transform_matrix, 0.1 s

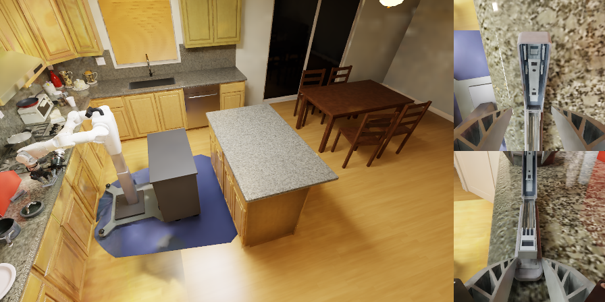R 451 257 8, 13 86 -50, 99 -15 0, 27. L 469 382 71, 0 0 -100, 99 -14 0, 38. Camera -608 2021 1444, -22 -74 -64, -96 28 0
right matrix: 0.072 0.989 0.126 0.451 0.498 -0.145 0.855 0.257 0.864 0.001 -0.503 0.008; gripper: 0.027
left matrix: 0.135 0.991 -0.004 0.469 0.991 -0.136 -0.001 0.382 -0.002 -0.003 -1.000 0.071; gripper: 0.038

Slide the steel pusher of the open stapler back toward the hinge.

right matrix: 0.073 0.990 0.123 0.450 0.501 -0.143 0.854 0.256 0.862 0.000 -0.506 0.006; gripper: 0.000
left matrix: 0.143 0.990 0.006 0.465 0.990 -0.143 -0.004 0.348 -0.003 0.006 -1.000 0.072; gripper: 0.032
